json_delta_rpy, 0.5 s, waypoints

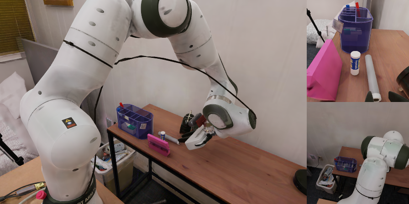R 490 -62 47, 1 79 -62, 100 0 1, 30. Camera -136 -374 616, 69 54 -48, 62 -79 0

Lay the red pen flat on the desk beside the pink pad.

{"arm": {"position": {"x": -18.5, "y": 21.7, "z": 86.7}, "rotation": {"roll": -16.1, "pitch": 2.8, "yaw": -10.9}}}
